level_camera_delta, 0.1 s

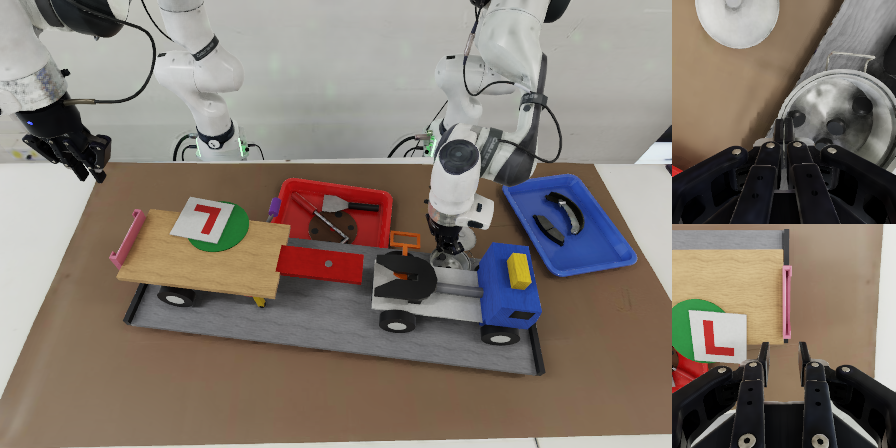R -419 520 474, -1 100 0, -99 -1 11, 28. L 290 813 520, 16 98 6, 39 -1 -92, 3. Camera 907, 3 81 58, 100 -3 0

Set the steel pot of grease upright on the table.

R500500500500500500499 L506489550502500500497
